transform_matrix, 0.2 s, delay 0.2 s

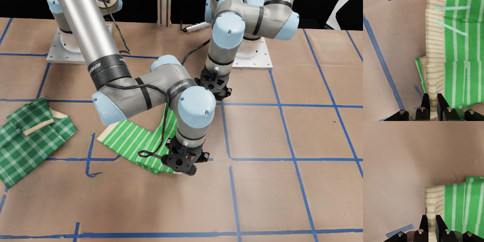R 588 74 96, 0 0 -100, -39 -92 0, 12. L 372 163 112, 0 0 -100, -35 -94 0, 11. Camera 860 6 810, -50 7 -86, 3 100 7
right matrix: 0.922 -0.387 -0.001 0.588 -0.387 -0.922 0.001 0.074 -0.001 -0.001 -1.000 0.096; gripper: 0.012
left matrix: 0.938 -0.345 -0.003 0.372 -0.345 -0.938 0.001 0.163 -0.003 0.000 -1.000 0.112; gripper: 0.011

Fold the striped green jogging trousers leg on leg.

right matrix: 0.892 -0.452 -0.001 0.592 -0.452 -0.892 0.001 0.061 -0.001 -0.001 -1.000 0.130; gripper: 0.000
left matrix: 0.914 -0.406 -0.003 0.382 -0.406 -0.914 0.001 0.166 -0.003 0.000 -1.000 0.145; gripper: 0.000
